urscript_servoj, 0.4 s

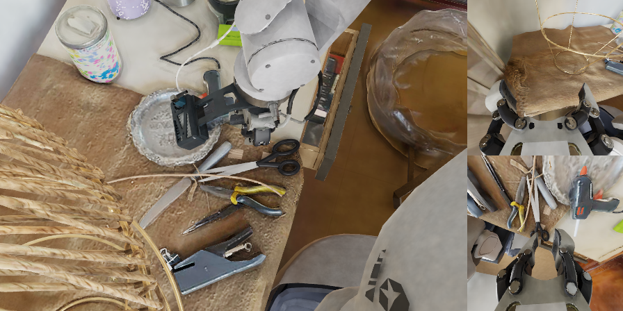R joints -138 34 117 -131 19 30 49, 296 -237 96, 10 4 -99, 49 -87 2, 27. L joints 155 -84 -121 -130 68 -35 4, 252 341 150, 93 -26 -26, -26 -97 1, 126. Camera 216 64 766, 13 -35 -93, -95 -32 -1
servoj([-2.4137, 0.5998, 2.0354, -2.2837, 0.3270, 0.5198, 0.8556]) # right
rq_move(201) # right
servoj([2.6992, -1.4663, -2.1067, -2.2728, 1.1873, -0.6079, 0.0739]) # left
rq_move(0) # left

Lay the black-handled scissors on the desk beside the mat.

servoj([-2.5482, 0.7009, 2.0876, -2.2316, 0.3724, 0.5281, 0.8415]) # right
rq_move(203) # right
